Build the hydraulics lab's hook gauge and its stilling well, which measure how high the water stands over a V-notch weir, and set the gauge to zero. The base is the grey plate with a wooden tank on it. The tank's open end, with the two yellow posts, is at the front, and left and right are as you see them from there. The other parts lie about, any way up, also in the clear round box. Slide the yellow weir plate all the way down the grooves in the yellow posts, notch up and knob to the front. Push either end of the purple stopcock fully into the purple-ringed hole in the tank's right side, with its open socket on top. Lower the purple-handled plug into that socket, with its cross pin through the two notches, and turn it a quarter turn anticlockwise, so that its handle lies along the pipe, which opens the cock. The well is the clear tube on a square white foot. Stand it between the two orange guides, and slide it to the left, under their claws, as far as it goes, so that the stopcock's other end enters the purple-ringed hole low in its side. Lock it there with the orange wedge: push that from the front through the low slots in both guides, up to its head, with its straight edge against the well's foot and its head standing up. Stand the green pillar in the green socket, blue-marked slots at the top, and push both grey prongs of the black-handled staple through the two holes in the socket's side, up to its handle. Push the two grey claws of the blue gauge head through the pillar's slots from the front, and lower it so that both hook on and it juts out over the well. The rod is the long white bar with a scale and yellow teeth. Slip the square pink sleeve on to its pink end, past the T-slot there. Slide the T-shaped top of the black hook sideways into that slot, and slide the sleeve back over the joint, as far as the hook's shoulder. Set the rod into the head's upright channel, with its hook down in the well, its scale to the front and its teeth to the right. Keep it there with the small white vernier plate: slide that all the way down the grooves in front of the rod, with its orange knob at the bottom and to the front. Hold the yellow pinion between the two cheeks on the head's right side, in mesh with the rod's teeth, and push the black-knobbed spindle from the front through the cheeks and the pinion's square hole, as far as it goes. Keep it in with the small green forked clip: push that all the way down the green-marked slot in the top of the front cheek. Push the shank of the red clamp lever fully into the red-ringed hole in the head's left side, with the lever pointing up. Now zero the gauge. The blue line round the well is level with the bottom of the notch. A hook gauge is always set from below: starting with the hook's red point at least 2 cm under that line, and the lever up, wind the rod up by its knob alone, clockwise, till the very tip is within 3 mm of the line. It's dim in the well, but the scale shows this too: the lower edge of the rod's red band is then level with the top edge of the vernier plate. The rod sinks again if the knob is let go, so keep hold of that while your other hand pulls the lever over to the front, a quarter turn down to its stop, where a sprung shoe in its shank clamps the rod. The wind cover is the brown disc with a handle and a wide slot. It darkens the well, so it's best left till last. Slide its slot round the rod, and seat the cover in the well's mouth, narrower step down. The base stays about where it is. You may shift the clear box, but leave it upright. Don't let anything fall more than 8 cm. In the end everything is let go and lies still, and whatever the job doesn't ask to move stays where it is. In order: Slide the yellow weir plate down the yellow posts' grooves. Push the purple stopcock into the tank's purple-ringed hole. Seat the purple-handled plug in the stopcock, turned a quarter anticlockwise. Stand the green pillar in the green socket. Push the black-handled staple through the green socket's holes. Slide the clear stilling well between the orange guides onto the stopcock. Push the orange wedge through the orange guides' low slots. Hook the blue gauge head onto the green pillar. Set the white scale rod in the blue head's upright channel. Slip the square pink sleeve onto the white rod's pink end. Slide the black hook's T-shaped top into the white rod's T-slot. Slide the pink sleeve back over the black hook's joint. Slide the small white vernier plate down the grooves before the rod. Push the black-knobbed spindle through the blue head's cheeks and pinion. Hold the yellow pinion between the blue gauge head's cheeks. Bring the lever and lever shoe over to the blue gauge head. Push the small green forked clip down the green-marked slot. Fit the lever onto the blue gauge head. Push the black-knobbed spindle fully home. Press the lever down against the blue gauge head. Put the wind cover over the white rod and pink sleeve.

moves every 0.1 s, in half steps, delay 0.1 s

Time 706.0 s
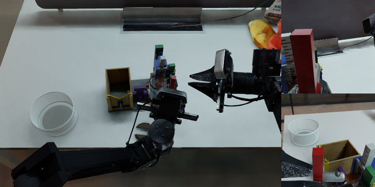C559 R534644347406526522523501597022 L522657351521501598598503479018

R497496497
R497496497
R497496497
R497498497
hold
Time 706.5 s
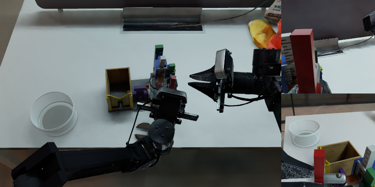C559 R534644347406525521522500597022 L522657351521501598598503479018

hold
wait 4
L491482506500510500490
L484464510500522500490
R492488500505510497527 L467462523500532500490
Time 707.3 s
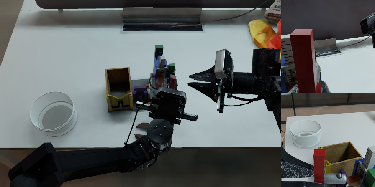C559 R533644347405524521522501598022 L521655351525500597597503475018

R484478500513520495527 L456480532499540502490
R481488505520530491516 L456502532499542504490
R485508512524536490500 L464508528499544502490
R492528518522540490500 L469512522499544502490
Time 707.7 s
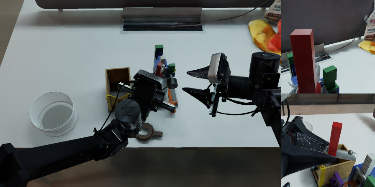C559 R530643345409526532531492595049 L511651358546500589589504454018

R497528519524540490500 L470510520499546502490
R501520518528540489500 L470516520499544502490
R502518516528540489500 L470520522499544502490
R504518516529542491500 L472524521500546502490
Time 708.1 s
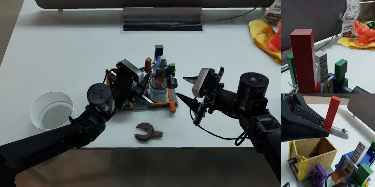C559 R527650346420527553549477584049 L504652363568501574574504432018

R506516515529542491500 L472526521500548502490
R506514517529542491500 L470526522500546502490
R508512516531542490500 L473526523500546500490
R510514514531542490500 L475536525500548500490
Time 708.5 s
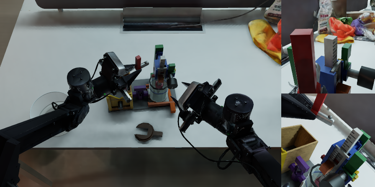C559 R526656346435523573563462568049 L497657368585502552552504415018

R511514512531542490500 L475544525500548502490
R511512512531540492500 L485554522500546502490
R513512511527538493500 L497558519500542502490
R513504511521530495500 L501550512499530502490
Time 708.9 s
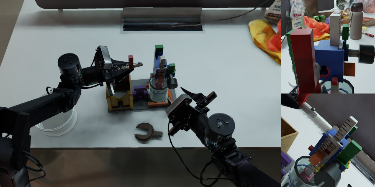C559 R526662347453515587571448547049 L492664374596501527527505404018

R513502509522528497500 L517534504498520500490
R512506507520528497500 L526524504498514500490
R512510505517526496500 L530522505498510500490
R514498505516522498500 L523520502496508501490
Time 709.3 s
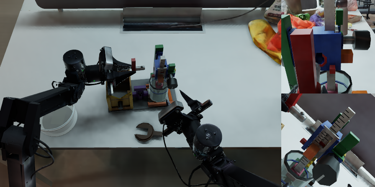C559 R525666348466508594574440532049 L495670376599501515515505401018

R513498503514518498500 L517514502
R513502501512518499500 L515510502
R511506501512518499500 L515508502
R511504501512516499500 L515510502
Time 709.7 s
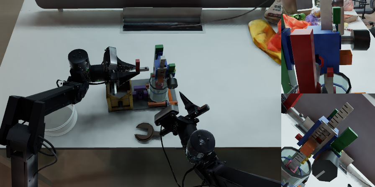C559 R525668348474503596574436522049 L498670376599501512512505401018

R513502501511516501500 L516512504
R513500501511516501500 L514510507
R513498501509512502500 L510508506
R513494501505508503500 L503510505
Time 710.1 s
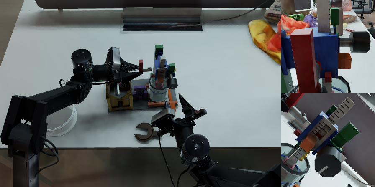C559 R525671348480499598574434515049 L500670375599501511511505401018

R512490499503506503500 L501510506
R512492499502506501500 L501510506
R513492501502506501500 L501510506
R512494499502506501500 L501508504
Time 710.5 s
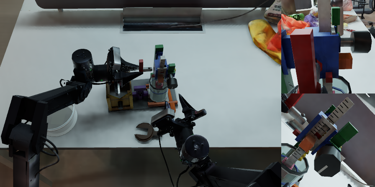C559 R525671348480498598574434514049 L500671376599501511511505401018

R508492500503506503500 L502504501
R506494500
R502496500
hold
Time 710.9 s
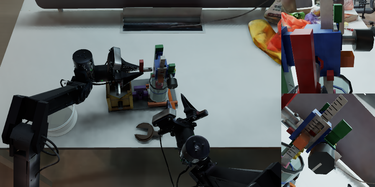C559 R527670348483497598575435511049 L500672376599502512512504401018

hold
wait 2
L502500501
L507502502500502498490
L508502500
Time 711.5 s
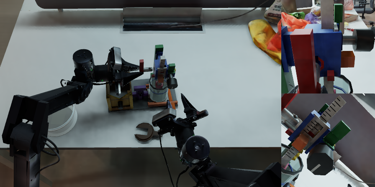C559 R527669348483497599575435511049 L501672376599502512512503401018

L508500498
L506496499
L504496501
L503498503
